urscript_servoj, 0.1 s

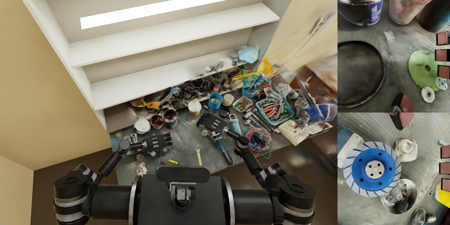R joints 138 -75 -136 -34 144 42 -120, 606 -230 87, -24 81 -54, 95 8 -29, 92, tips -31 89 164, 11 185 206, 6 210 182, 8 230 153. L joints 48 72 137 67 67 40 105, 488 152 40, -37 -51 -78, -89 43 14, 88, tips -29 -95 161, 5 -188 192, -4 -212 168, -5 -229 137. Camera -111 25 1467, 55 4 -84, 3 -100 -2
servoj([2.4059, -1.3075, -2.3663, -0.5899, 2.5103, 0.7372, -2.0948]) # right
rq_move(55) # right
set_thumb([-0.031, 0.089, 0.164]) # right
set_index([0.011, 0.185, 0.206]) # right
set_middle([0.006, 0.210, 0.182]) # right
set_ring([0.008, 0.230, 0.153]) # right
servoj([0.8416, 1.2533, 2.3893, 1.1649, 1.1620, 0.7054, 1.8377]) # left
rq_move(70) # left
set_thumb([-0.029, -0.095, 0.161]) # left
set_index([0.005, -0.188, 0.192]) # left
set_middle([-0.004, -0.212, 0.168]) # left
set_ring([-0.005, -0.229, 0.137]) # left

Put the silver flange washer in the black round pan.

set_thumb([-0.031, 0.089, 0.163]) # right
set_middle([0.005, 0.210, 0.182]) # right
set_ring([0.007, 0.230, 0.153]) # right
servoj([0.8721, 1.2508, 2.3685, 1.2131, 1.1759, 0.6404, 1.8234]) # left
rq_move(99) # left
set_thumb([-0.028, -0.095, 0.160]) # left
set_index([-0.008, -0.175, 0.183]) # left
set_middle([-0.018, -0.198, 0.159]) # left
set_ring([-0.017, -0.215, 0.129]) # left
